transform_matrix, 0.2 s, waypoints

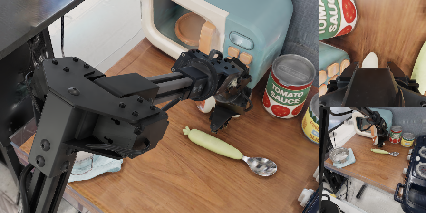R 444 42 22, 38 11 -92, -88 -25 -40, 45. Camera 39 -169 603, 46 40 -79, 66 -75 0
matrix: 0.274 -0.882 0.383 0.444 -0.962 -0.251 0.111 0.042 -0.001 -0.399 -0.917 0.022; gripper: 0.045

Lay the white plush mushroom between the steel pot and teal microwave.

matrix: 0.268 -0.883 0.386 0.445 -0.963 -0.246 0.107 0.043 0.001 -0.400 -0.916 0.020; gripper: 0.033
